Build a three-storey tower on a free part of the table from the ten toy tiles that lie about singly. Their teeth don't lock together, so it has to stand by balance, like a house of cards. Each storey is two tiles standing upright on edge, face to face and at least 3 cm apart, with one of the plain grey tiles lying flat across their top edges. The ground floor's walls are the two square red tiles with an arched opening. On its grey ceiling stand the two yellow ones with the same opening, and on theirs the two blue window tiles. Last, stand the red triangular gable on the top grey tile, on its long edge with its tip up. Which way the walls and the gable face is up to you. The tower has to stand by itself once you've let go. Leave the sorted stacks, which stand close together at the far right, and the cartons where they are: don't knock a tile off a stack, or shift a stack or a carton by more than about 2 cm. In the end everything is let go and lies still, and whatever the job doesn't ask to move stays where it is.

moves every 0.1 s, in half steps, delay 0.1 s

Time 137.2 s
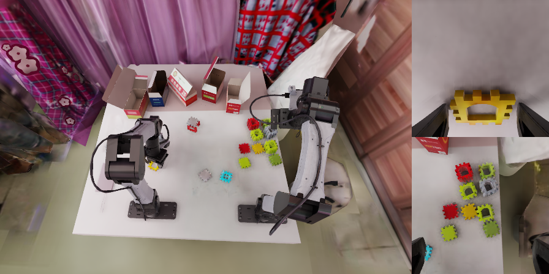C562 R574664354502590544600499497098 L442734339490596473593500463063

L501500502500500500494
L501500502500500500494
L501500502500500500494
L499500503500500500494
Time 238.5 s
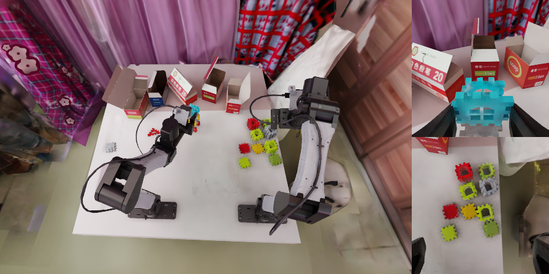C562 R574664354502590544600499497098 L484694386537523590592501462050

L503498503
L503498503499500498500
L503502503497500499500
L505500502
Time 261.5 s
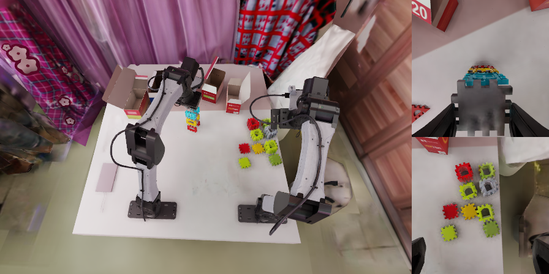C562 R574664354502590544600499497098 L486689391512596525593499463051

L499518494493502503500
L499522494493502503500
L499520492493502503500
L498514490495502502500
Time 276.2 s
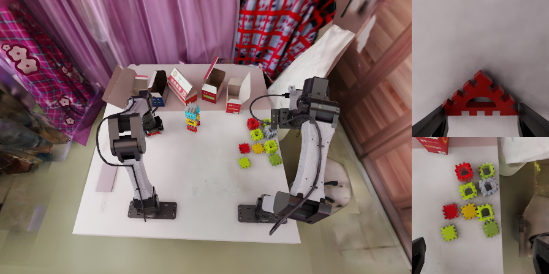C562 R574664354502590544600499497098 L437735379502600496596499528065

hold
L496490502502500504500
L496482502504500505500
L498466501511502506500
L500450500517502508500
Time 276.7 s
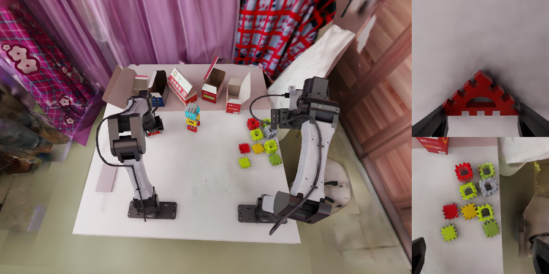C562 R574664354502590544600499497098 L437734380503600498596498528065

L508440499526506510500
L516436497532508514500
L525442498538512516500
L529444502542514516500
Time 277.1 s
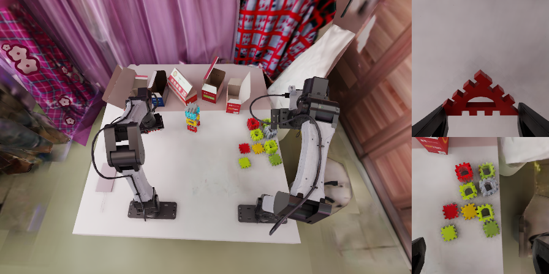C562 R574664354502590544600499497098 L440723379501599512597496525065

L528446509547514516500
L528446514549514518500
L527444516553514516500
L529440520555516515500
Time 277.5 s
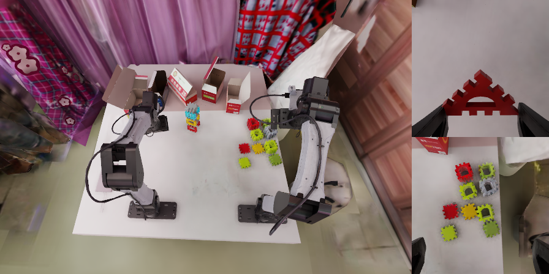C562 R574664354502590544600499497098 L447714377499594533599496515065

L528438523557516514500
L529436526556516512500
L530438528558514512500
L531436530559514509500
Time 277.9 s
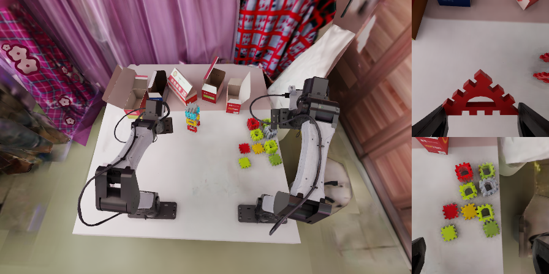C562 R574664354502590544600499497098 L453706376501583556600496504065

L533436529559514509500
L533430531560514506500
L535426530563514503500
L535424530564514500500
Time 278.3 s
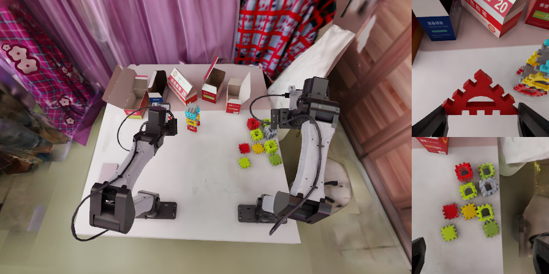C562 R574664354502590544600499497098 L460698377507566574600497493065

L535422530564514500500
L540418530565514498500
L542418530566514495500
L543418529567514492500
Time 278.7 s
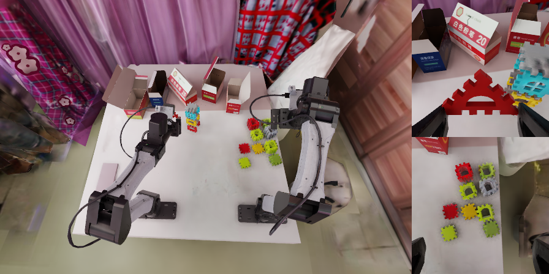C562 R574664354502590544600499497098 L466692378515546588599498484065

L543416529568514490500
L547414527569516487500
L549418526568516485500
L549420522568516485500
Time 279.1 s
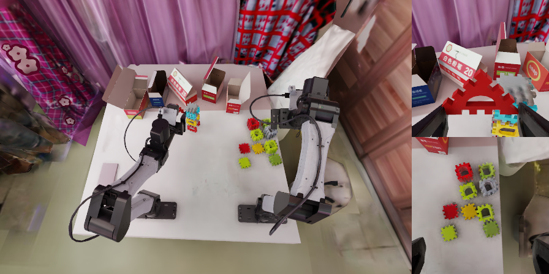C562 R574664354502590544600499497098 L473685382524522595597499475065

L547416516567516483500
L544410511568516481500
L537414505562514481500
L530424500554512483500
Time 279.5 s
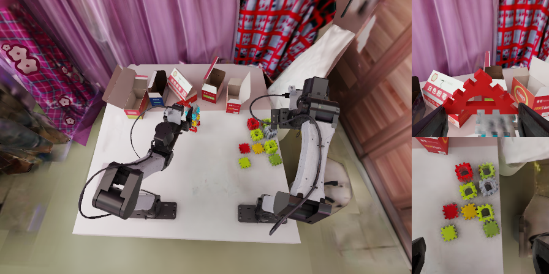C562 R574664354502590544600499497098 L480680386533498594594499467065

L521446497538508487500
L513464501525504493500
L510488507510502498500
L510504513503500501500
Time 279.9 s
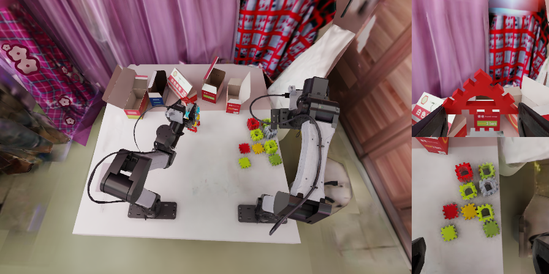C562 R574664354502590544600499497098 L483676386537483591593499462065

L510512517497500503500
L510516517495498504500
L507516516495498504500
L507518516495498504500
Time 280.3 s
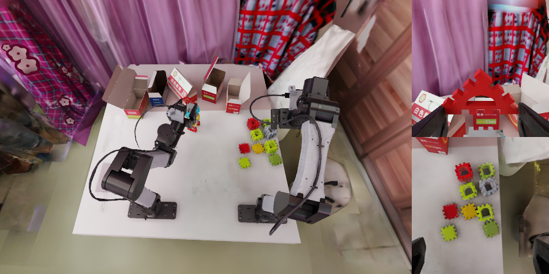C562 R574664354502590544600499497098 L484678387538485591592499462065

L508520518493498505500
L507516516495498504500
L506514515495498504500
L506516515
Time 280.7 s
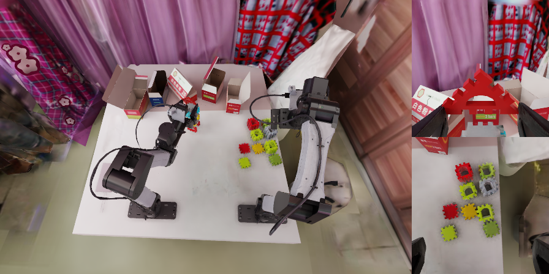C562 R574664354502590544600499497098 L485680389538489592592499461065

L506512513
L505508511
L504500509
L504496509
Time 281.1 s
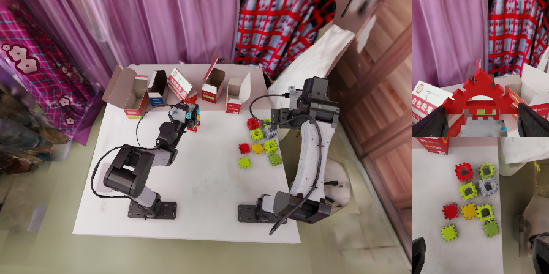C562 R574664354502590544600499497098 L485682389538492592592499462065

L504496509
L504498509
L503498507
L503498507
L503498507
L503498507
L503498507
L503498507
L502496505
L501496506
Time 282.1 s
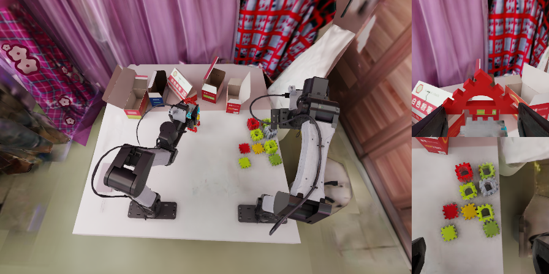C562 R574664354502590544600499497098 L485683390538492592592500461065

L501494506
L501494506
L501494506
L501494506
L501494506
L500494504
L501494502
L498492501
L498492501
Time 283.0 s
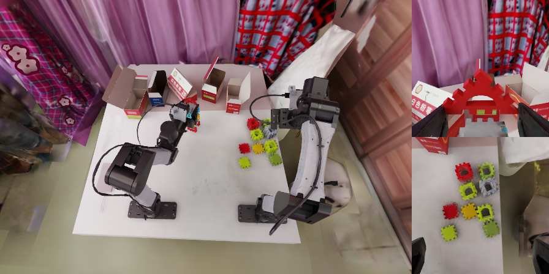C562 R574664354502590544600499497098 L486683390539492592592500461065

L498492501
L498492501
L498496501500498500500
L498500501
L498508501496498502500
L498514501494498501500
L499516503492498501500
L499522503492498501500
L499524503490498502500
L499522503490498502500
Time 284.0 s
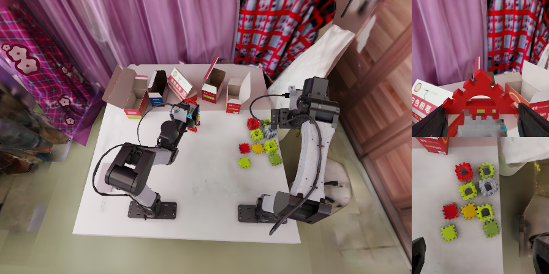C562 R574664354502590544600499497098 L486684390539494592592500461065

L499526503490498502500
L499526503490498502500
L499524503490498502500
L499526503488498503500
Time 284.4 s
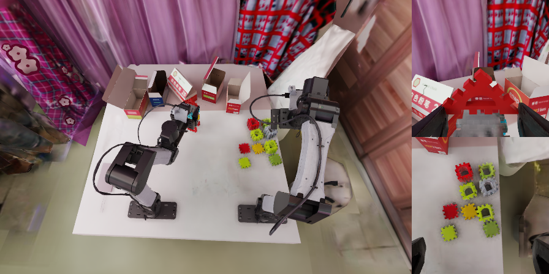C562 R574664354502590544600499497098 L486686391539497592592500461065

L498528501488498503500
L496522502490498502500
L496518502493498503500
L496518502495498502500
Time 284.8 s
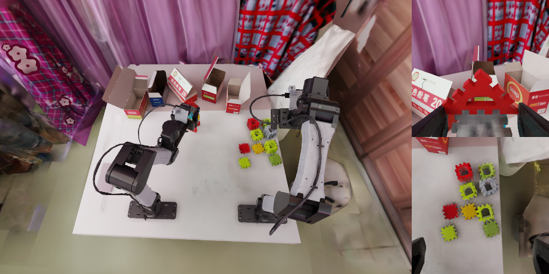C562 R574664354502590544600499497098 L486689391539501592592500461065

L498514501
L496512502
L496508502
L498508501
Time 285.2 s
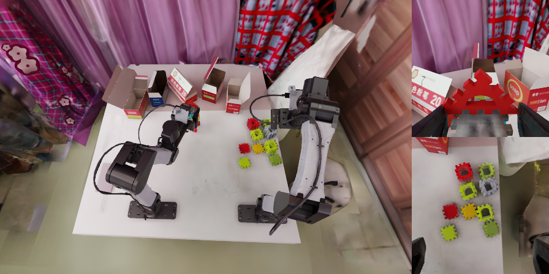C562 R574664354502590544600499497098 L486690391539503592592500461065

L498508501
L496506502
L496506500
L497506499
L496506500
L496506500
L496506500
L496506500
L496506500
L497506499
L497506499
L497506499
L497506499
L499506498
L499506498
L497506499
L499506498
L499506498
L499506498
L499506498
L499506498
L499506498
L499508498496500500500
L499508498
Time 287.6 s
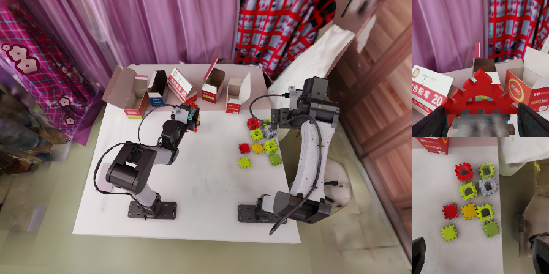C562 R574664354502590544600499497098 L486690391538503592592500462065

L501508497
L501506497
hold
hold
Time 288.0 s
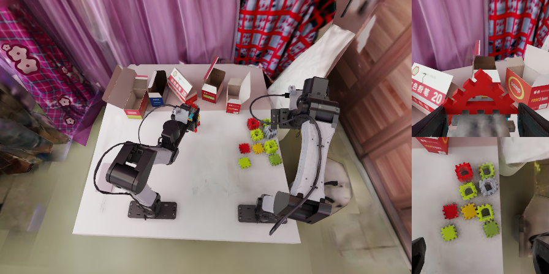C562 R574664354502590544600499497098 L486691391538504592592500462065

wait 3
L499502498498500501521
L499502498498500501521
L499502498498500501513
hold
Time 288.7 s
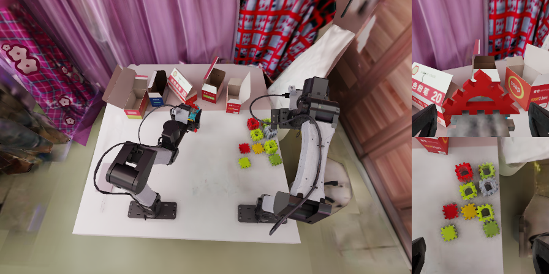C562 R574664354502590544600499497098 L486692391538505592592500462085

hold
hold
L498492496
L497486493
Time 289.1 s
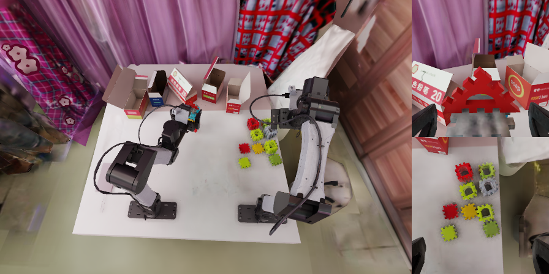C562 R574664354502590544600499497098 L486692391538506592592500462085

L494470487
L492456482
L489446474500500500500
L486446469495500502500
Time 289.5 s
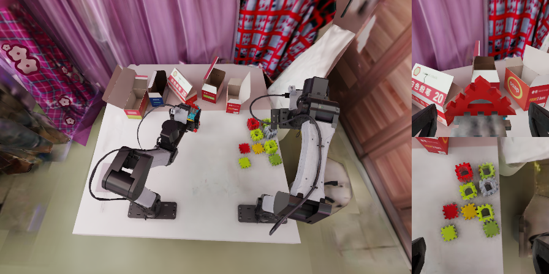C562 R574664354502590544600499497098 L485688389538505592592500462085

L484458463483500505500
L484468463474500510500
L485480465463500514500
L485488465455500518500
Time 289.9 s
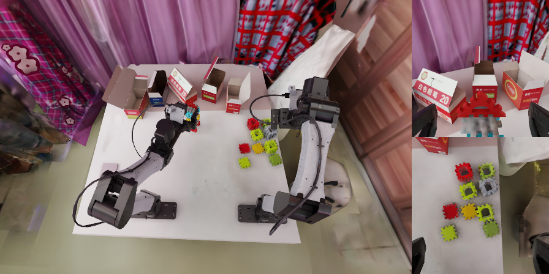C562 R574664354502590544600499497098 L483678383538509592592500462085

L482502460446500522500
L480512454443500523500
L484522463453500518500
L484524463455500518500
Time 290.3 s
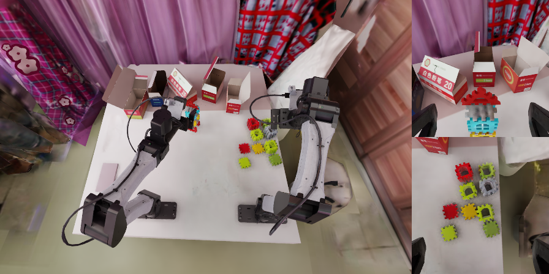C562 R574664354502590544600499497098 L481673378537530588592500462085

L484522463459500516500
L485502465465500515500
L487494475476500511500
L488498479480500509500
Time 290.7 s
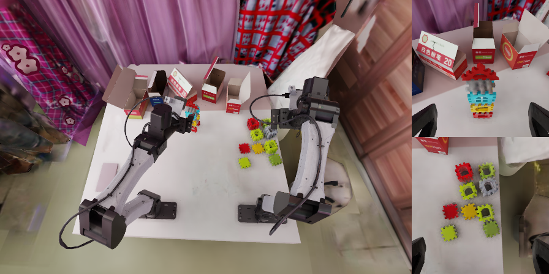C562 R574664354502590544600499497098 L479675373534548581592499462085

L489500481480500509500
L490492483482500508500
L492484486485500506500
L492484486485500506500
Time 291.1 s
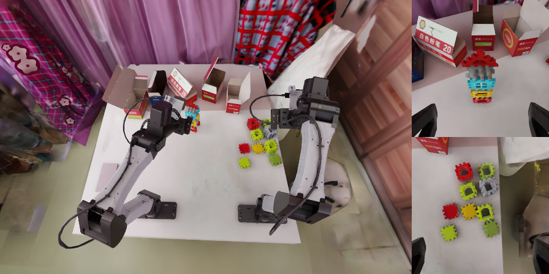C562 R574664354502590544600499497098 L478676370532557575592499462085

L492488486485500506500
L494490492491500504500
L495492493
L497492497
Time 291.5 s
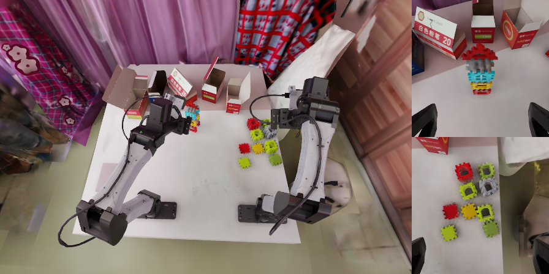C562 R574664354502590544600499497098 L477675368530563571592499462085

L498488501
L499484503
L499484503
L500484504
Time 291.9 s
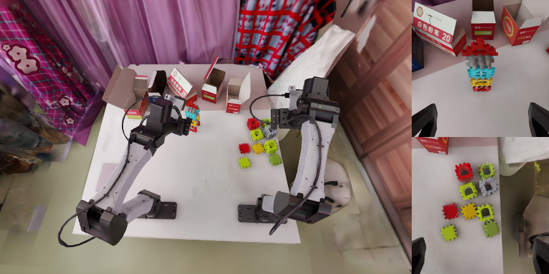C562 R574664354502590544600499497098 L477676368530564570592499462085

L500482504
L500482504
L500482504
L500484504
L500484504
L500486504
L500488504
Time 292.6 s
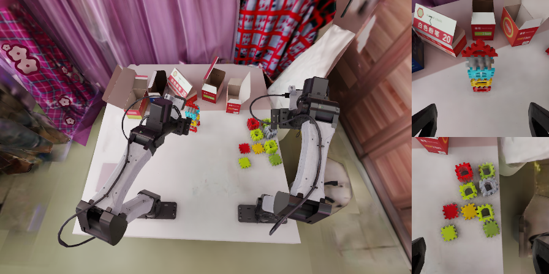C562 R574664354502590544600499497098 L477676368530564571592499462085

L500488504
L500488504
L499490503
L499490503
L499490503
L499490503
L499490503
L499490503
L499492503
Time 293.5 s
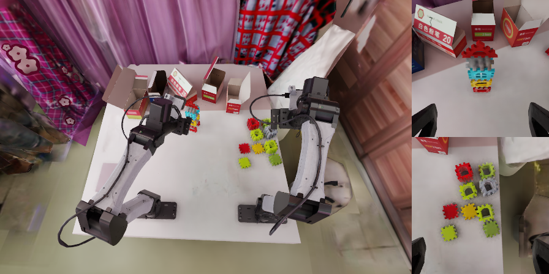C562 R574664354502590544600499497098 L477675368530564571592499462085

L499496503
hold
hold
hold
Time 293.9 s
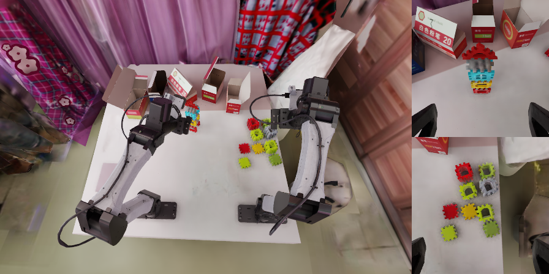C562 R574664354502590544600499497098 L477674368530563571592499462085

hold
hold
hold
hold
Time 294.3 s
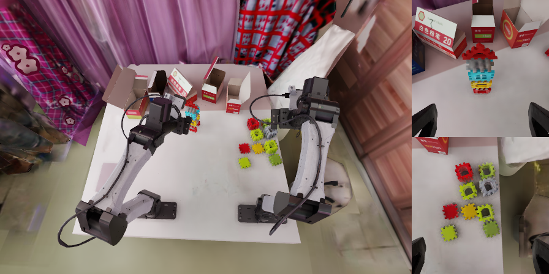C562 R574664354502590544600499497098 L477674368530563571592499462085

hold
hold
hold
hold
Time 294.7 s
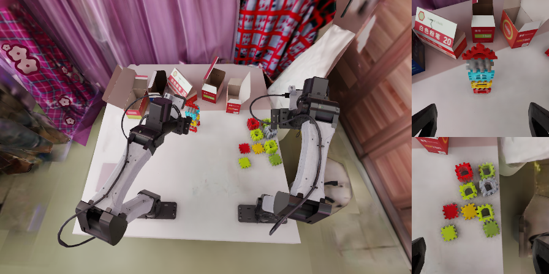C562 R574664354502590544600499497098 L477674368530563571592499462085

hold
hold
hold
hold
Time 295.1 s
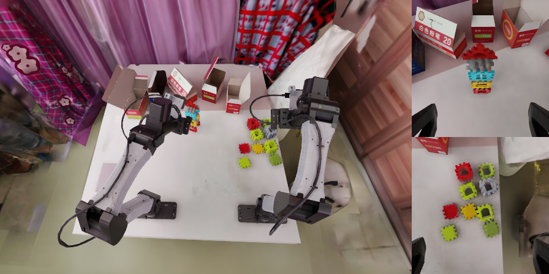C562 R574664354502590544600499497098 L477674368530563571592499462085

done
